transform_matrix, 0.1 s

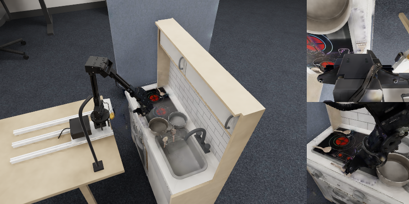R 211 -13 48, 2 49 -87, -100 5 0, 39. Camera 11 -735 864, 24 67 -71, 94 -34 0
matrix: -0.048 -0.999 0.023 0.211 -0.868 0.053 0.493 -0.013 -0.494 0.003 -0.870 0.048; gripper: 0.039

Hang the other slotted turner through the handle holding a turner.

matrix: -0.043 -0.999 0.020 0.207 -0.844 0.047 0.534 -0.007 -0.534 0.006 -0.846 0.042; gripper: 0.040
